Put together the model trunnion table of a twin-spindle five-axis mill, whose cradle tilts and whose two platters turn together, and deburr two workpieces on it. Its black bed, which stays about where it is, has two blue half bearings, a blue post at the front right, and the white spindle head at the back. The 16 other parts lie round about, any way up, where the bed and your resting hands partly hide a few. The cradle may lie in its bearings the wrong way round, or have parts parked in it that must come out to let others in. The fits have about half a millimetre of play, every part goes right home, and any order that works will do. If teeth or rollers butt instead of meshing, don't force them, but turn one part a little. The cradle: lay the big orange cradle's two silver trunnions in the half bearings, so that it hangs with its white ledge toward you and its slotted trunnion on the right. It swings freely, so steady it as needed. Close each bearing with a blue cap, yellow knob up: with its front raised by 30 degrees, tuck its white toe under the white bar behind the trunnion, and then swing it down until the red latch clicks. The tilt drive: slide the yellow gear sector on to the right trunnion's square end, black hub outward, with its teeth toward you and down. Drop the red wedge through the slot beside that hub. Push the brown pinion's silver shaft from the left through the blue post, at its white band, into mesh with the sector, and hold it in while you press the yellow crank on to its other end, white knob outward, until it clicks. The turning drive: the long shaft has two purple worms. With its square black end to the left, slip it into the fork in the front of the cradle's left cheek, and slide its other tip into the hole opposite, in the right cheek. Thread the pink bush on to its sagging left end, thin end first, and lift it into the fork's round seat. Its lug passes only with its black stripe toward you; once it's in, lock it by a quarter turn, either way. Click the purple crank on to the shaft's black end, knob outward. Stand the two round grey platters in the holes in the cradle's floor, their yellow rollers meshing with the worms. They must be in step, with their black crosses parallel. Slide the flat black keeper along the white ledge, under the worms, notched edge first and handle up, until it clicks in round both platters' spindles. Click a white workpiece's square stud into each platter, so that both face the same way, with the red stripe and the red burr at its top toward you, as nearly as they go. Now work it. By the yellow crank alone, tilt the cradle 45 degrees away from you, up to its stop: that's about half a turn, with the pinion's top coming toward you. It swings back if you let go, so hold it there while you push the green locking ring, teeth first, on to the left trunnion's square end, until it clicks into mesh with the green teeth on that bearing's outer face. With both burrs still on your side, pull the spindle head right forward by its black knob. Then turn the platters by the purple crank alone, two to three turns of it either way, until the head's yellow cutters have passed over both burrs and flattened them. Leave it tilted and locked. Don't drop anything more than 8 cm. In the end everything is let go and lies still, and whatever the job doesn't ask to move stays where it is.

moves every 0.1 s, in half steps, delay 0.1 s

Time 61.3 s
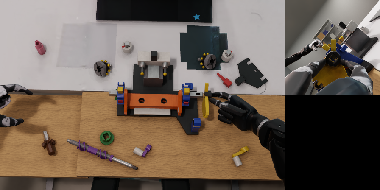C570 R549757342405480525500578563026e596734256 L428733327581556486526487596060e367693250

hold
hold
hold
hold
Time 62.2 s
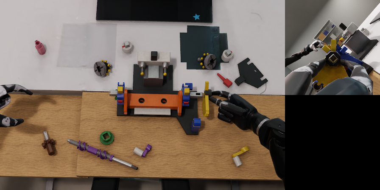C570 R549757343406477525498576564026e596734257 L428733327581556486526487596060e367693250

R485506496
R490498499
R494500501
hold
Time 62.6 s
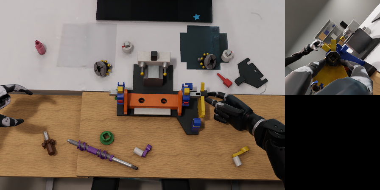C570 R547758342405478524498576564026e597732257 L428733327581556486526487596060e367693250

hold
R490500499
R482500498500498500490
R478498499
R476500499e503488512
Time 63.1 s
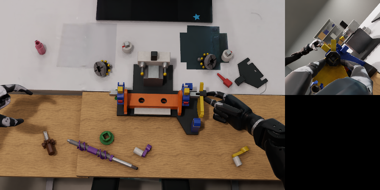C570 R546758342405479524499576565026e597732258 L428733327581556486526487596060e367693250

R475498497e506484513
R477498497
R484498498
R482500498
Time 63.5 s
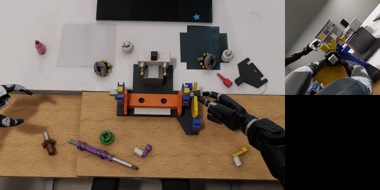C570 R542758342405478523498576564026e597731259 L428733327581556486526487596060e367693250

R486500498
R484500498e503486512
R480500498e504484514
R479498494500494498490
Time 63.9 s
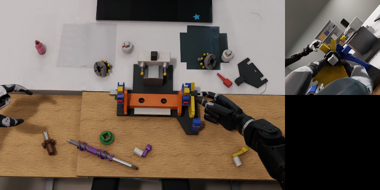C570 R540758342406477524498577564026e597730260 L428733327581556486526487596060e367693250

R481496492500494500490
R483496492
R483496494
R483496494
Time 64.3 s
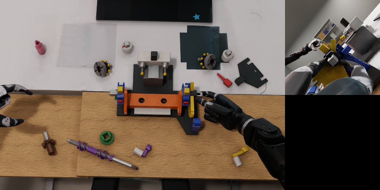C570 R540758343405479524499576564026e598728261 L428733327581556486526487596060e367693250

R483496494
R483496494
R483496494
R483496494
R483496494
R492498497
R498498500500500500490
R496498498500500500523
R494498499500500500523
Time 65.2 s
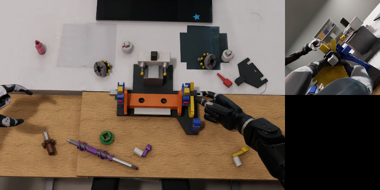C570 R539758343405479523499576564027e598728261 L428733327581556486526487596060e367693250

R496500498500498502513
R496500498
R496500498
hold
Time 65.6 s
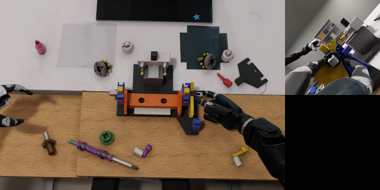C570 R539758343405479523499576565038e598728261 L428733327581556486526487596060e367693250

hold
R521496504
R543490509
R561492519505502489500
R571496524505504477500
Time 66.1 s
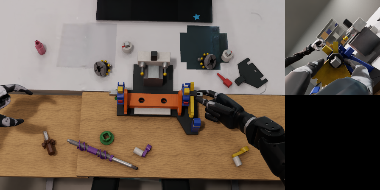C570 R541756343405477521496576565038e598727262 L428733327581556486526487596060e367693250

R564508527510502450500e528440519
R558514531517500425500e527428527
R555512536520498415496
R549504538520496415500
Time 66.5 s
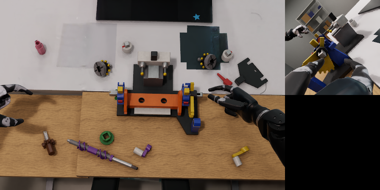C570 R552760347403513520523567570038e602718265 L428733327581556486526487596060e367693250

R547508537520496415495
R543508535520496415495
R542510533520496415495e477446545
R536512534520496417500e459430561
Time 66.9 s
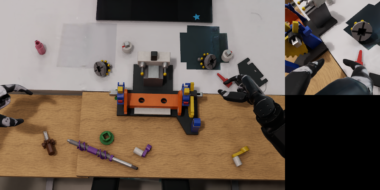C570 R561764353426563523554534577035e601708272 L428733327581556486526487596060e367693250

R526514533517494423500
R522512534514494432500
R507518527511496458500
R496528519506496481500
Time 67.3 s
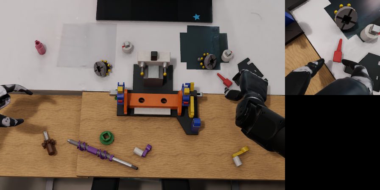C570 R566770357462588529560500580033e592699282 L428733327581556486526487596060e367693250

R497522508e473506513
R504514502e487498508
R510504501
R509492509
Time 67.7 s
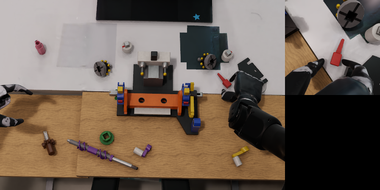C570 R565774358466590528558497581033e587700285 L428733327581556486526487596061e367693250

R509492507
R507494505
R506496503
R506498501
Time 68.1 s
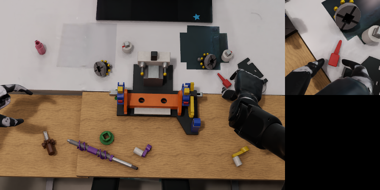C570 R565773359466590529558495581033e586699285 L428733327581556486526487596061e367693250

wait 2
R498508502506504501500
R496514502514508502500
R496522498510508503500
R491528491504504503500e483514506
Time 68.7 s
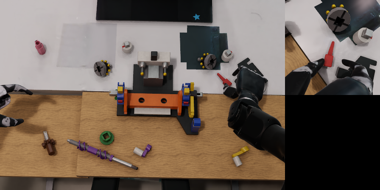C570 R566772361468587538561489578033e586701285 L428733327581556486526487596061e367693250

R493518493502502502470e485500508
R496508497500498498470
R496500502500500498489
R498500500500500500489
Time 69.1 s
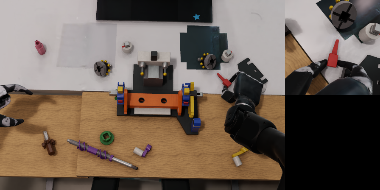C570 R566775360467586539563489577016e584703285 L428733327581556486526487596061e367693250

R496500498500498500489
R500484500
R504468502
R506450503
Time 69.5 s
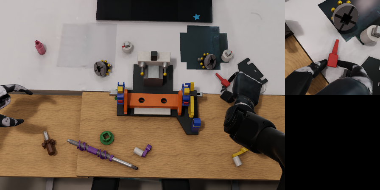C570 R564774359466586539562489578016e584701286 L428733327581556486526487596061e367693250

R511442505e505438511
R507458505e499452510
R501474508
R500490504
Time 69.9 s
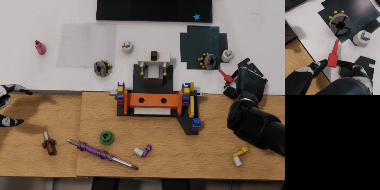C570 R565767360467586539562489577016e585694287 L428733327581556486526487596061e367693250

hold
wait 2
R491472493508472481490
R476444487516442462490
R472422487521428455490
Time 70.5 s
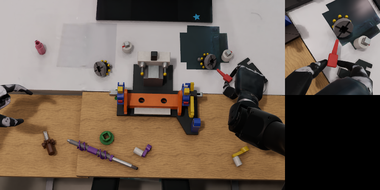C570 R563764359469588537550481585016e586690287 L428733327581556486526487596061e367693250

R475416491523428455490
R479418490521428455490
R476422489521428455490
R479430490523428455490
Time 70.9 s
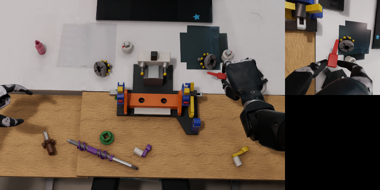C570 R557750355478590537492461592016e587676287 L428733327581556486526487596061e367693250

R477440491523428455490e509450489
R477452493523428453490e509466489
R483460496521434455490
R483474494521434455490
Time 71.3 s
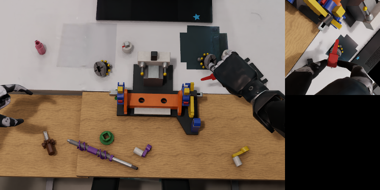C570 R551741351487591540435461565016e587667286 L428733327581556486526487596061e367693250

R477482493523430455490e485486506
R467492492523426455490e483496508
R469494496523430457490
R473500493519436459490
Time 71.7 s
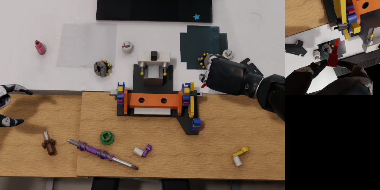C570 R547739348493587549403482518016e584664287 L428733327581556486526487596061e367693250

R469502492518438462490e469498514
R477514495511460476490e493514507
R486524500505486493490
R498526496
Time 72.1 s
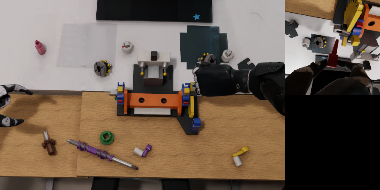C570 R543739347493583555401503483016e579663289 L428733327581556486526487596061e367693250

R502518496
R500508500
R500506502
R500506502
R500506502
R500504500
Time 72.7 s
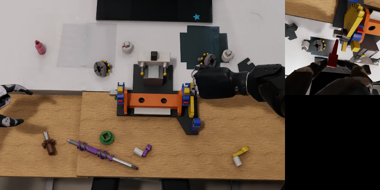C570 R542742346493584555402503482016e579665289 L428733327581556486526487596061e367693250

hold
hold
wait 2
R496506498500500502490
R492510497500502504490
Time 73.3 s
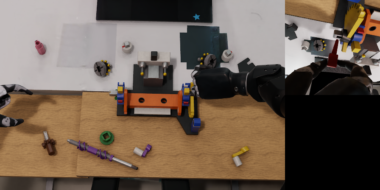C570 R543742346493583555402504482016e579666289 L428733327581556486526487596061e367693250

R496510497
R498504496e514510496
Re514508496
hold
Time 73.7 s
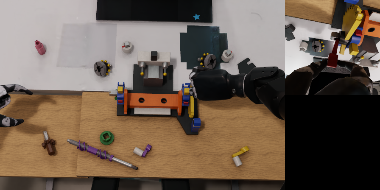C570 R541744346493583556402503482016e580667289 L428733327581556486526487596061e367693250

hold
hold
hold
hold
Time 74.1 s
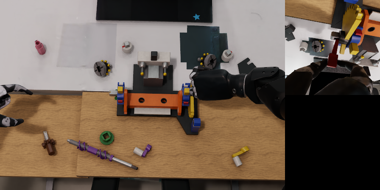C570 R542744346493583556402503483016e581667289 L428733327581556486526487596061e367693250

hold
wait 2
R498504502500498502490
R497508504
R500510502506500497490
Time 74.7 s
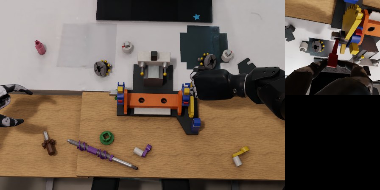C570 R542744346492583555401502483016e581668289 L428733327581556486526487596061e367693250

R500512496509502493490e521508491
R497510490513504490490e527500487
R496510486513508492490
R500512486507504493490
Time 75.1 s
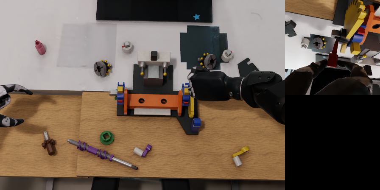C570 R541745347498578563401508486016e584668288 L428733327581556486526487596061e367693250

R497506488
R499502490
R499504492
R499504492
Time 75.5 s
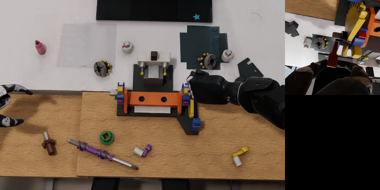C570 R541745347500576565401510489016e585668287 L428733327581556486526487596061e367693250

R499504492
R497504492
R497504494
R497504494
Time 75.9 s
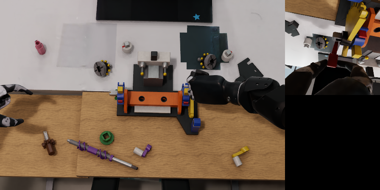C570 R541745347500576565401511488016e585667287 L428733327581556486526487596061e367693250

R497502494
R496496500496498500490
R495490507494498503490
R499486508491496507490
R497486506487494512490
R498490500491496511490
